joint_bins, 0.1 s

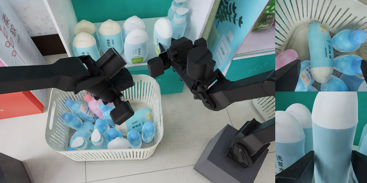R joints -11 85 19 55 18 0, 337 -204 322, 94 30 -18, 32 -95 6, 34. L joints -1 119 82 -29 12 4, 195 -54 222, 1 -46 -89, -93 -33 16, 65. Camera -112 -63 887, 46 -5 -89, -11 -99 0

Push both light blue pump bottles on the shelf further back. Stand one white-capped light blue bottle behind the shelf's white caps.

129 127 127 128 129 129 68 128 136 127 130 128 132 199
